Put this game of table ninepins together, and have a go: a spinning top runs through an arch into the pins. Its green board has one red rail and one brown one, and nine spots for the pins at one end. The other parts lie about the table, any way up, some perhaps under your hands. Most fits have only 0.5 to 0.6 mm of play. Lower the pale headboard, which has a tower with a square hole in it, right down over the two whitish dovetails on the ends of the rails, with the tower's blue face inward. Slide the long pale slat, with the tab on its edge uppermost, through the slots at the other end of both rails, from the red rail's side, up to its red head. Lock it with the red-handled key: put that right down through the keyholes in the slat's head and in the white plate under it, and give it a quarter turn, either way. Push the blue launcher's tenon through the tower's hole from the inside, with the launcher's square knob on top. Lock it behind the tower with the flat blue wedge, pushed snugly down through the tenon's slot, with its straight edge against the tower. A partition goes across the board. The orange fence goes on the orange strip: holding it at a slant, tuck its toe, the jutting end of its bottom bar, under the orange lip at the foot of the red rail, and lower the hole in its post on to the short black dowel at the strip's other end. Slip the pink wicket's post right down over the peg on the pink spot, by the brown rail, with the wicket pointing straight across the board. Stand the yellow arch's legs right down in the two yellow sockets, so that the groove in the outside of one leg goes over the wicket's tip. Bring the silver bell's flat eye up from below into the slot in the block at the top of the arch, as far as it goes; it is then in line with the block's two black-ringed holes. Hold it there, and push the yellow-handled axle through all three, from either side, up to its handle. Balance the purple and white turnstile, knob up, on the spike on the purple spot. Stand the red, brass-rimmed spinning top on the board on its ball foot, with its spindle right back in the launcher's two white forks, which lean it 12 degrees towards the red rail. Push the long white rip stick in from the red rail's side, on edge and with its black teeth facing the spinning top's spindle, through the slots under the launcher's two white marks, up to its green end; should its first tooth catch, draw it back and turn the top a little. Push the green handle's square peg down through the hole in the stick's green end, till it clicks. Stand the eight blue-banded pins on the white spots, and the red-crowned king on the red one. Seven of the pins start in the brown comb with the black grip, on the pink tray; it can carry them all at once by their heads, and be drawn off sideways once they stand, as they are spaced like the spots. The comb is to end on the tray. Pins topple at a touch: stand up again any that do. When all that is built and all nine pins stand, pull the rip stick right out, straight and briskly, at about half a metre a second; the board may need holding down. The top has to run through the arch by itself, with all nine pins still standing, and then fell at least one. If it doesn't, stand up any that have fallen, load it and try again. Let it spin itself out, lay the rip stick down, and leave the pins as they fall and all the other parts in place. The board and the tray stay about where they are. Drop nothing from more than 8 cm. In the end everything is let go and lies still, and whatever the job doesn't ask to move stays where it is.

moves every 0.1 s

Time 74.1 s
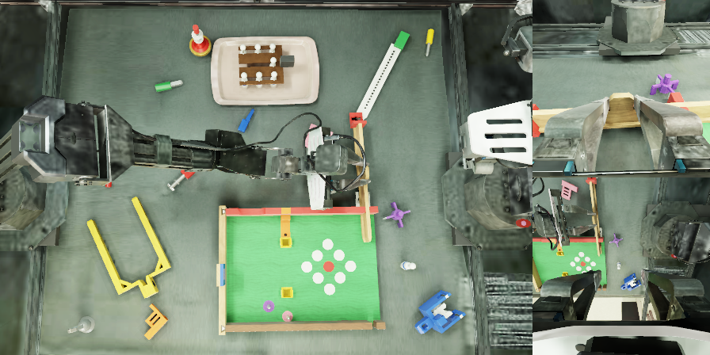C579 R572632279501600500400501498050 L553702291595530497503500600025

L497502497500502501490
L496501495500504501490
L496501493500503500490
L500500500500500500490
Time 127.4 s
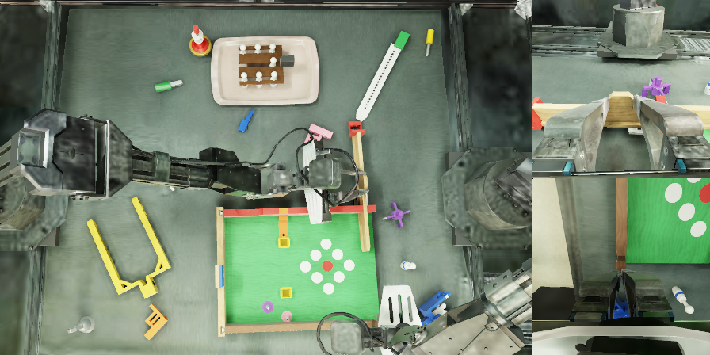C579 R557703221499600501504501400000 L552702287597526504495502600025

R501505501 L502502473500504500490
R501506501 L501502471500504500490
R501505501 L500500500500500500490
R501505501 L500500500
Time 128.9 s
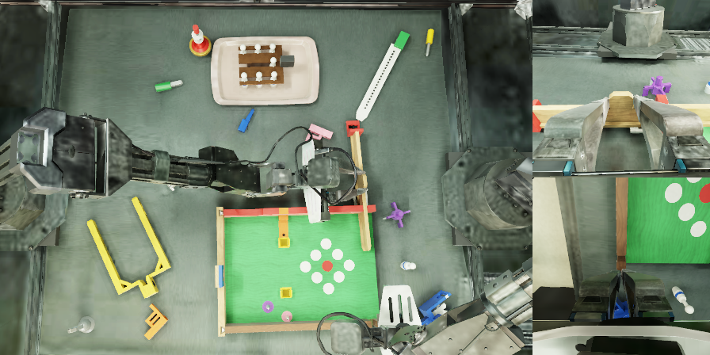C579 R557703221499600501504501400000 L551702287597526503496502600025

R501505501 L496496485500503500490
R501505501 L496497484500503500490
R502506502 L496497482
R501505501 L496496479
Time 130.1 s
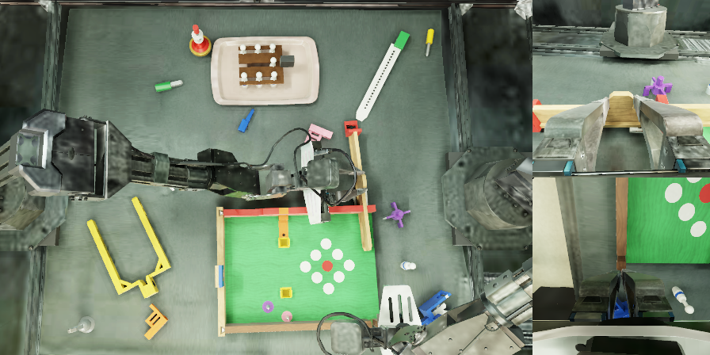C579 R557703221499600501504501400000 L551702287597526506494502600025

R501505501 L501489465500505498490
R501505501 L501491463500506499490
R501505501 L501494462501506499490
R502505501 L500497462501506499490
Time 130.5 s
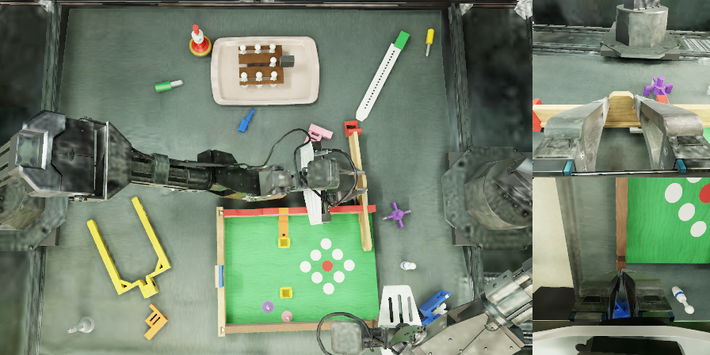C579 R557703221499600501504501400000 L551702287596526507493502600025

R501505501 L500499459500507500490
R501505501 L499502459500507500490
R501505501 L499502458501507500490
R502506502 L500501455501507500490
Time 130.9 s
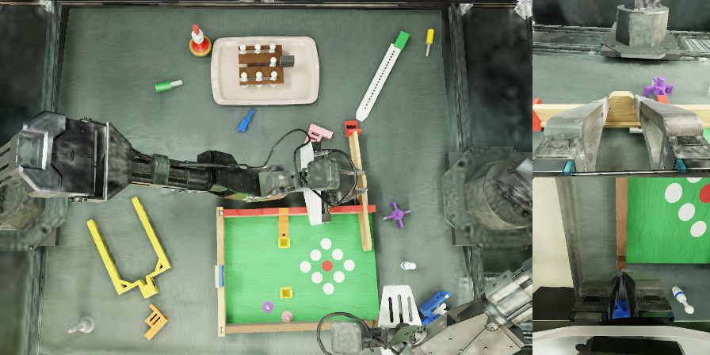C579 R557703221499600501504501400000 L551702287596526507492502600025

R501505501 L499502453500507501490
R501505501 L499502451500507500490
R501505501 L499501449500508500490
R501505501 L499502445500508500490
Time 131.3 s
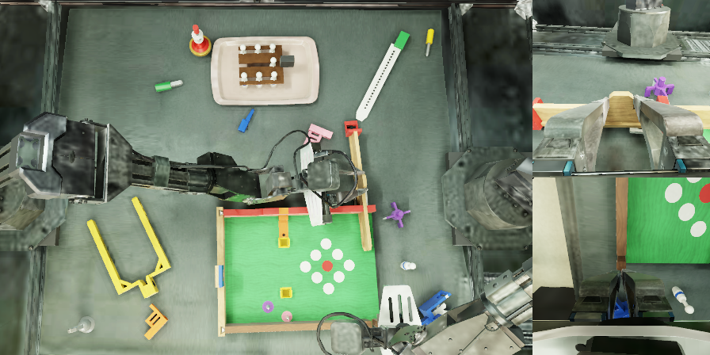C579 R557703221499600501504501400000 L551702287596525509491502600025

R501505501 L499501444500509500490
R501505501 L498502442500509501490
R501505501 L500500500500500500490
R501505501 L500500500
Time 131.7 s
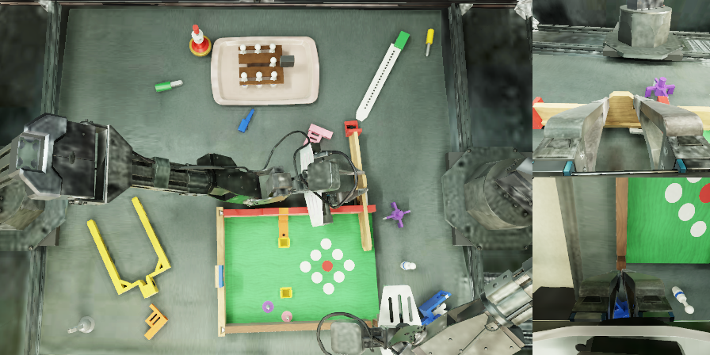C579 R557703221499600501504501400000 L551702287596525509490502599025

R501505501 L500500495
R501505501 L500500494
R501505501 L500500493
R501505501 L500500493500501500514
R501505501 L500500493500501500507
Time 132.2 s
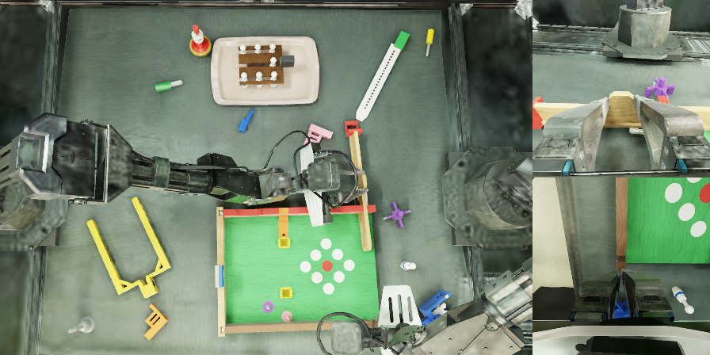C579 R557703221499600501504501400000 L551702287596525509490502599029

R501505501 L500500494
R501505501 L500500495
R501505501 L500500495
R502506502 L500500496
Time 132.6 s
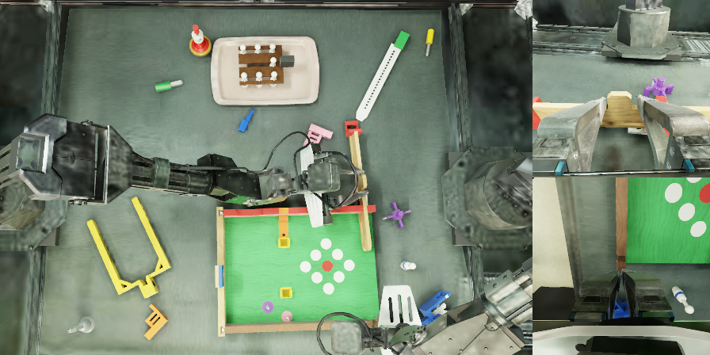C579 R557703221499600501504501400000 L551702287596525509490502600032

R501505501 L500500497
R501505501
R501505501 L500500498
R501505501
R501505501
R501505501
R501505501
R501505501
R501505501
R501505501 L501493500
R501505501 L502486502500501502500
R501505501 L502487502500501504500
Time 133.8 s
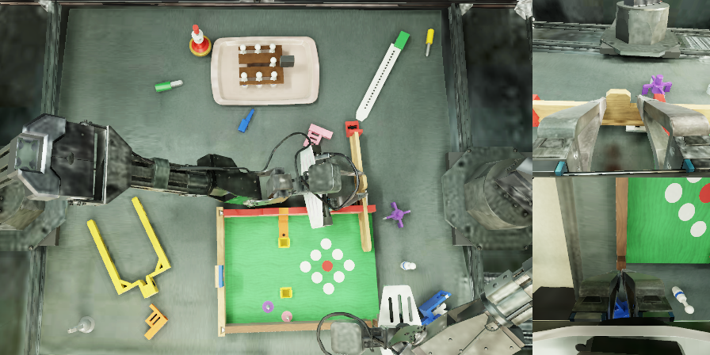C579 R557703221499600501504501400000 L551702286596528508491502600032

R501505501 L503486502500501504500
R501505501 L502490504501501504500
R501505501 L501494505501501504500
R501505501 L502494506
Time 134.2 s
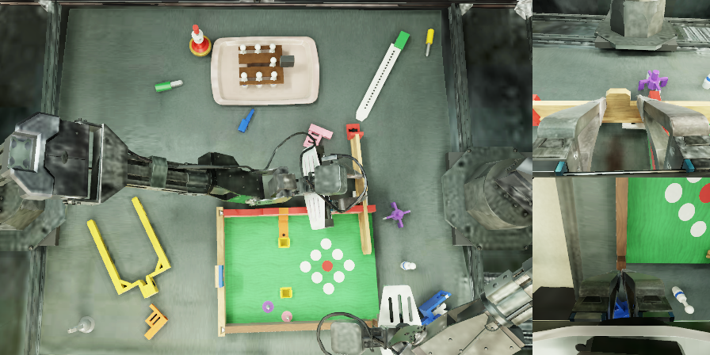C579 R557703221499600501504501400000 L551703285594535506494501600032

R501505501 L502494507500500503500
R501505501 L501497507500500505500
R501505501 L500497507500500504500
R501505501 L500498506
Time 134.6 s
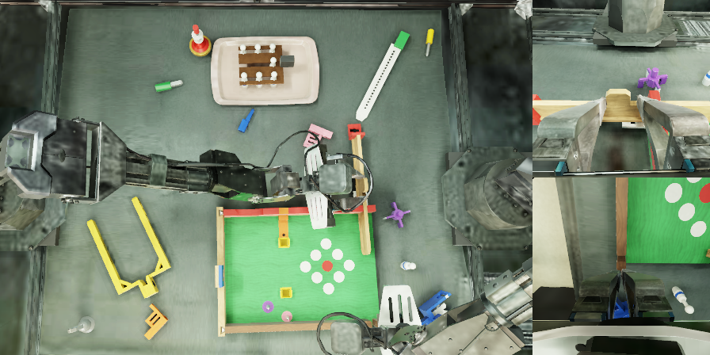C579 R557703221499600501504501400000 L551703284592539504495500600032

R501505501 L500497507
R501505501 L500497507
R501505501 L500497507
R501505501 L500497507
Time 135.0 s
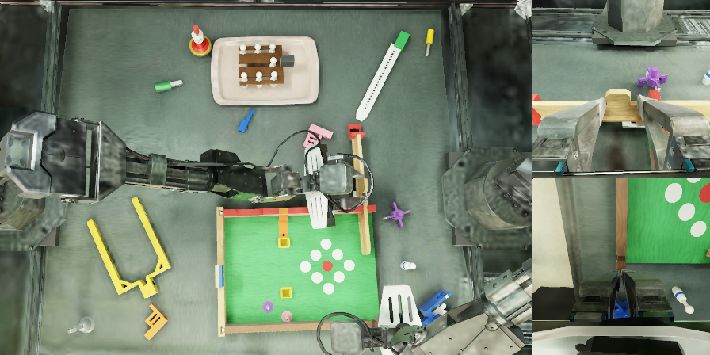C579 R557703221499600501504501400000 L551703284592539504496500600032

R501505501 L500496506
R501505501 L500497506
R501505501 L500497506
R501505501 L500497505
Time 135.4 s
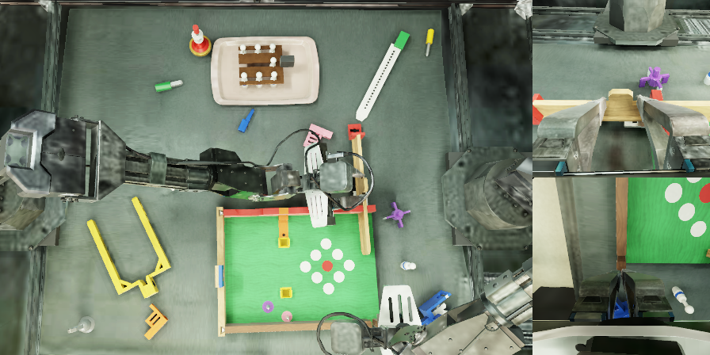C579 R557703221499600501504501400000 L551703286592540505495500600032

R501505501 L500497503
R501505501 L500497500
R501505501 L500498500
R501505501 L500498499
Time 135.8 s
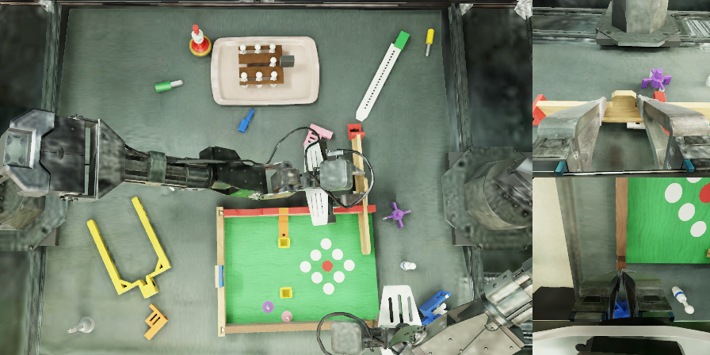C579 R557703221499600501504501400000 L551702286592539505494501600032

R501505501
R501505501
R501505501
R501505501
R501505501
R501505501
R501505501
R501505501
R501505501 L500502498
R501505501
R501505501
R501505501
R501505501
R501505501
R501505501
R501505501
R501505501
R501505501
R501505501
R501505501
R501505501
R501505501
R501505501
R501505501
R501505501
R501505501 L501501499
R501505501
R501505501
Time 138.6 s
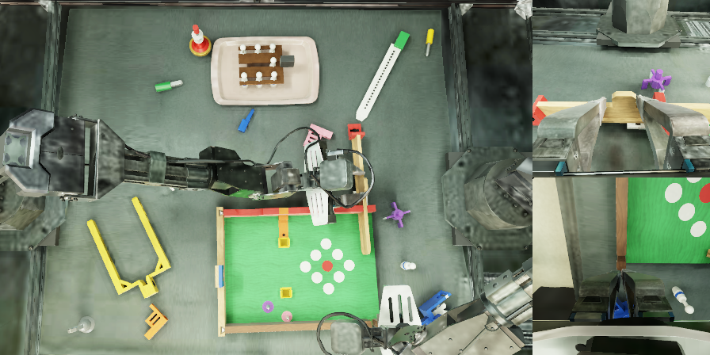C579 R557703221499600501504501400000 L551702286592539505494501600032

R501505501
R501505501
R501505501
R501505501 L500502500500501500500
R501505501
R501505501
R501505501
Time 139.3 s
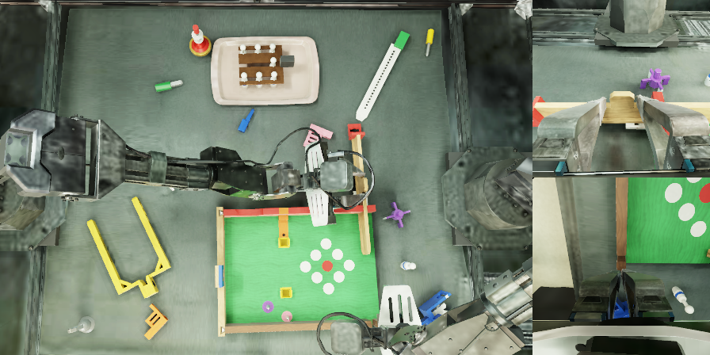C579 R557703221499600501504501400000 L551702286592539504495500600032

R501505501
R501505501
R501505501 L500500501
R501505501
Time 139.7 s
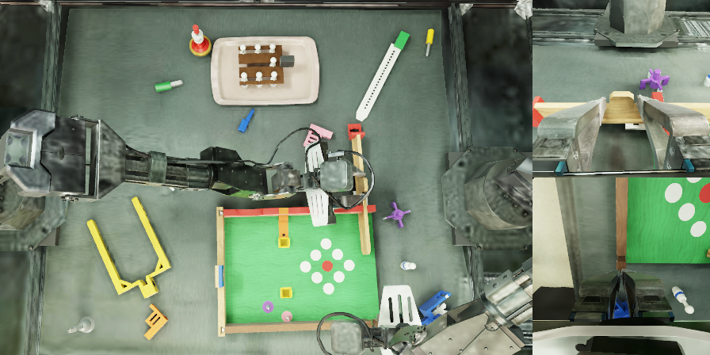C579 R557703221499600501504501400000 L551702285592539504495500600032

R501505501
R501505501
R501505501 L501500501
R501505501
R501505501
R501505501
R501505501 L499502501
R501505501
R501505501
R501505501
R501505501
R501505501
R501505501
R501505501
R501505501
R501505501 L500501500500501501468
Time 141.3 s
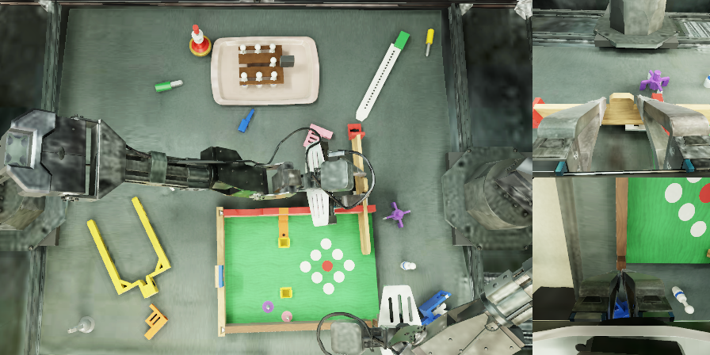C579 R557703221499600501504501400000 L552702285592539504495501600028

R501505501 L500501501500500501468
R501505501 L500500501501500500476
R501505501 L500500501500500500476
R501505501 L500501500500500500476
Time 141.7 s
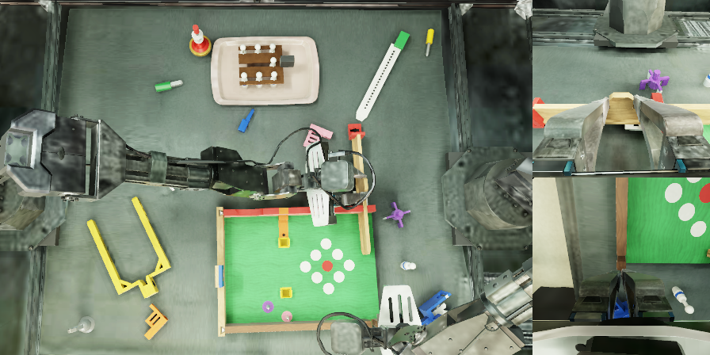C579 R557703221499600501504501400000 L552702285592539504496500600025

R501505501
R501505501
R501505501
R501505501
R501505501
R501505501
R501505501
R501505501
R501505501 L500501498
R501505501 L500500496500501500490
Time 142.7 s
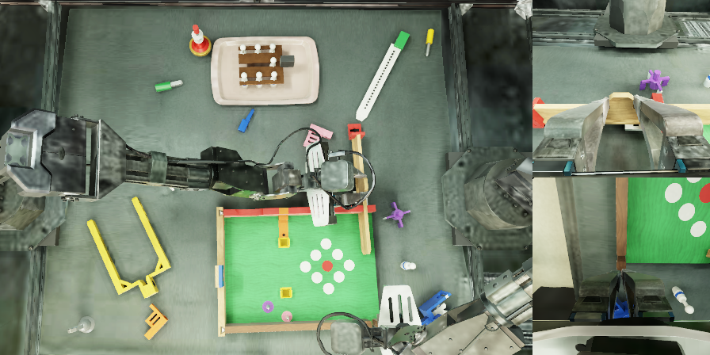C579 R557703221499600501504501400000 L552702285592539504495500600025

R501505501 L500500495
R501505501 L500499494500502500490
R501505501 L500500491
R501505501 L500499489500503500490
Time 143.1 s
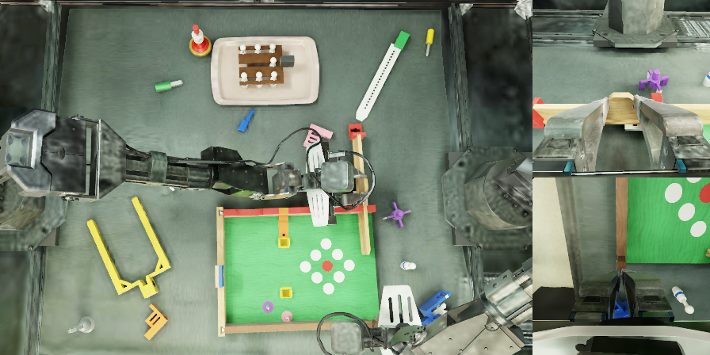C579 R557703221499600501504501400000 L552702285592539503496500600025

R501505501 L500500488
R501505501 L500500485
R501505501 L500500483
R501505501 L500500482
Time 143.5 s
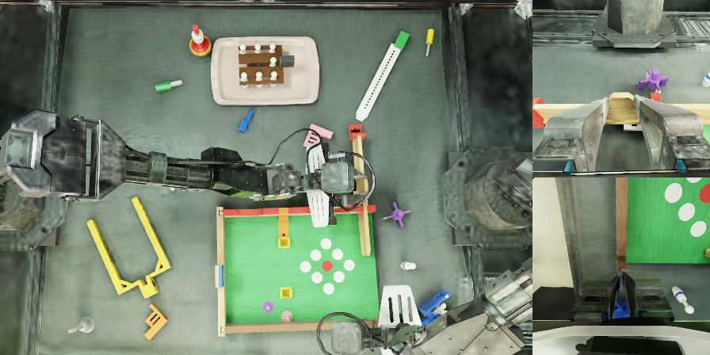C579 R557703221499600501504501400000 L552702285592539503496500600025

R501505501 L500500478
R501505501 L500500478
R501505501 L500501478
R501505501 L500501476499503500490
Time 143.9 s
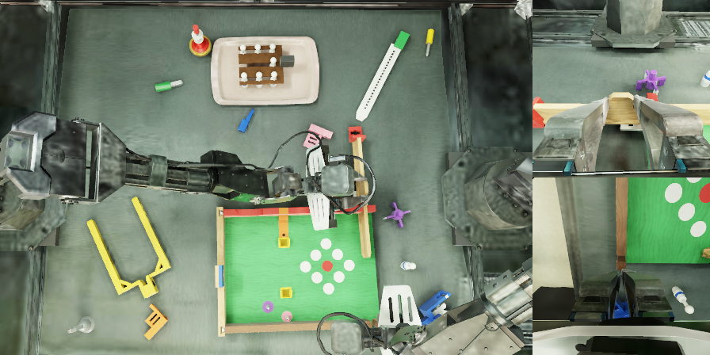C579 R557703221499600501504501400000 L552702284592539504495500600025

R501505501 L500501473499503500490
R501505501 L500500472499503500490
R501505501 L500500469499504500490
R501505501 L500500466499504500490
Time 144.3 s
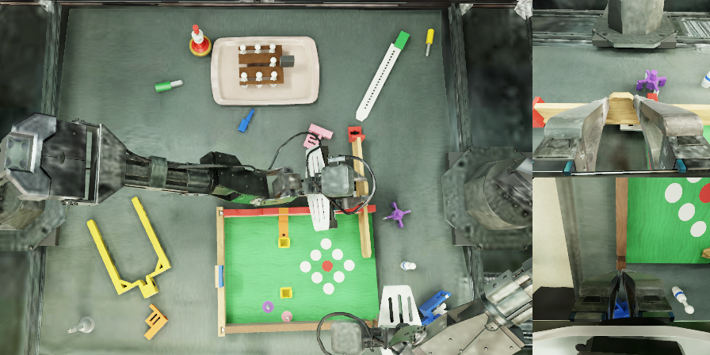C579 R557703221499600501504501400000 L552702284592539506494500600025

R501505501 L500500465499505500490
R501505501 L500500462499505500490
R501505501 L500499459499505500490
R501505501 L500500458499506500490
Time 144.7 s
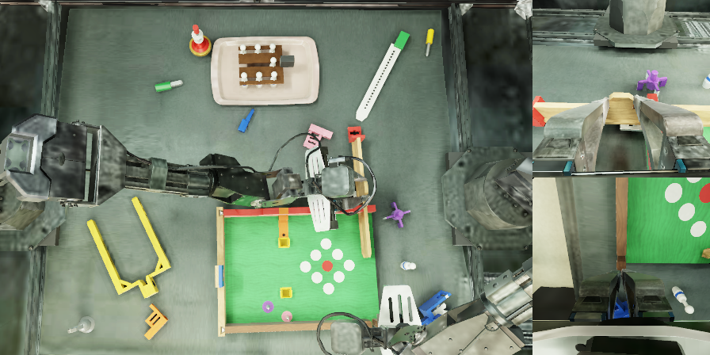C579 R557703221499600501504501400000 L552702284592539507493500600025

R501505501 L500500456499506500490
R501505501 L500499453500506500490
R501505501 L499500461500505500490
R501505501 L499500472499504500490
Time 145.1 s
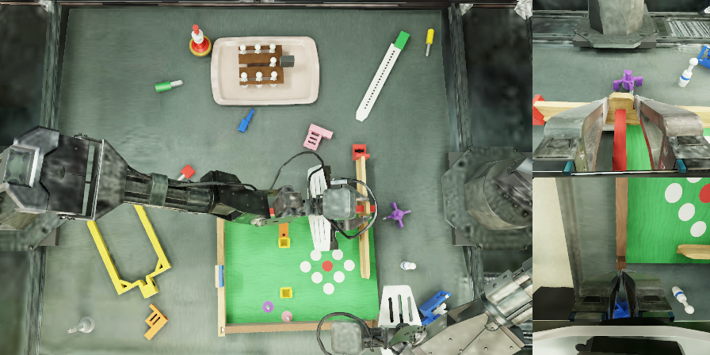C579 R557703221499600501504501400000 L552702274592539503497500600025

R501505501 L499500480
R501505501 L499500482
R501505501 L499501478
R501505501 L499500476
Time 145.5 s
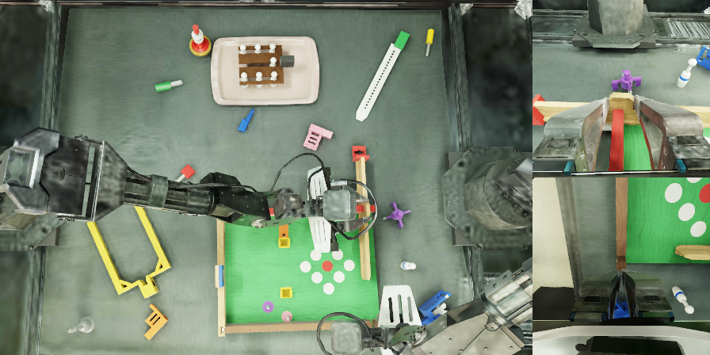C579 R557703221499600501504501400000 L552702274592539504496501600025

R501505501 L499500474
R501505501 L499501472500503500490
R501505501 L499500469500504500490
R501505501 L499501468500504500490
